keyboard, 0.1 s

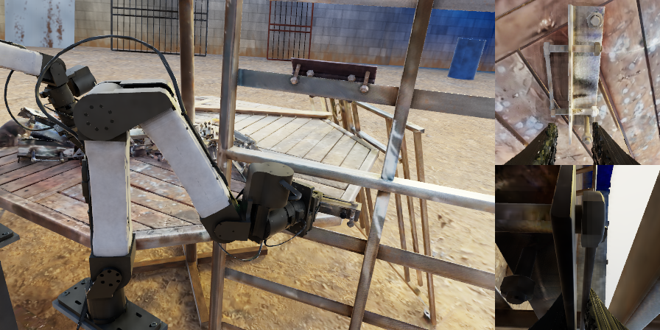R 167 349 652, 67 9 74, 4 -99 9, 10. L -441 400 971, 25 95 18, 76 -30 57, 26. Camera 519, 2 40 92, 100 -6 0

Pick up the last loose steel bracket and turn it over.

R> d3 f5 w6 x10 L> d1 f7
